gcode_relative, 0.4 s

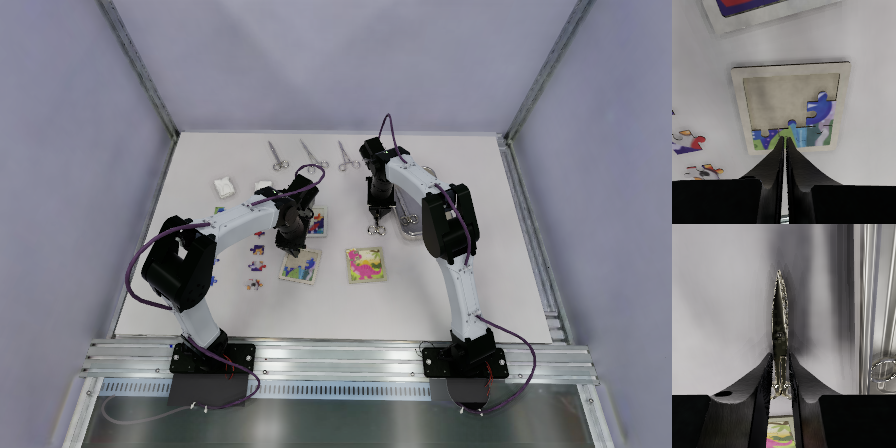R 421 -111 15, 18 1 -98, -3 -100 -1, 12. L 270 118 56, 21 -9 -97, -21 -98 5, 0. Camera -176 0 942, 52 1 -86, 2 -100 0

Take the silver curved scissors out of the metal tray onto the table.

T1 G91 G1 X0.0 Y-0.2 Z0.1 A-0.3 B-0.3 C0.0 S0.0
